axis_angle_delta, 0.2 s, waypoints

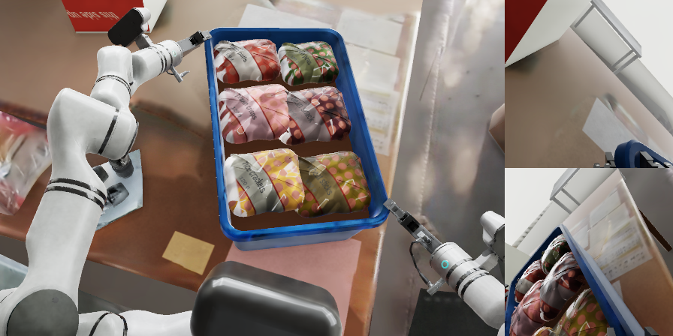R 381 -216 181, 69 48 -54, -3 -72 -69, 38. L 686 290 181, 85 -16 -51, 27 -69 67, 35. Camera 1 -2 952, 45 9 -89, 27 -96 3

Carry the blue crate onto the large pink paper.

right position: 0.0 0.8 -1.3; rotation: 0.56 0.82 -0.09 0.6; gripper: 3.2
left position: 0.0 -0.8 -1.6; rotation: -0.32 0.76 -0.56 0.3; gripper: 3.4
